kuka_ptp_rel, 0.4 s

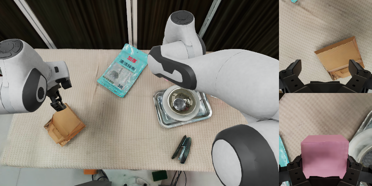R joints -6 27 18 -110 -13 136 19, 620 -130 121, 2 -2 -100, -70 -72 0, 66. L joints 9 -12 -2 -149 0 137 27, 423 303 191, 0 0 -100, -91 -43 0, 85. Camera 183 -21 892, 37 2 -93, 6 -100 1

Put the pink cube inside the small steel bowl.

R: PTP_REL {A1 -3.63, A2 -8.48, A3 0.51, A4 -10.35, A5 3.53, A6 2.42, A7 -7.67}
R: GRIP(25.5)
L: GRIP(84.5)
